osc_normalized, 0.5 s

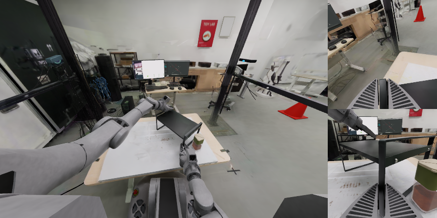R 312 -117 83, 96 2 -29, 2 -100 0, 12. L 675 -54 175, 67 -54 -52, -72 -65 -26, 20. Base. Camera -115 23 673, 84 0 -55, 0 -100 0

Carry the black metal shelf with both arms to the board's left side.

[0.000, -0.012, 0.174, 0.007, 0.029, -0.010, 1.00, -0.008, -0.016, 0.199, 0.003, 0.005, -0.003, 1.00, 0.000, 0.000, 0.000]
